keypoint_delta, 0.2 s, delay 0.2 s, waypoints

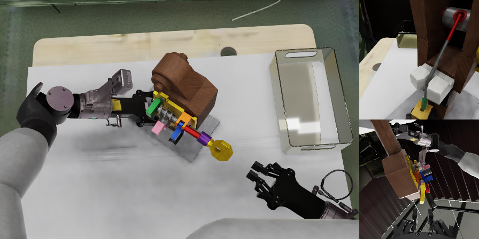R 148 737 143, -83 -2 56, -51 -39 -77, 18. L -51 921 342, 86 48 15, 18 -1 -98, 42. Camera 964, 0 95 32, 100 0 0

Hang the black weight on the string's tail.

R500500500502502503498498496 L502499497491503543506501460
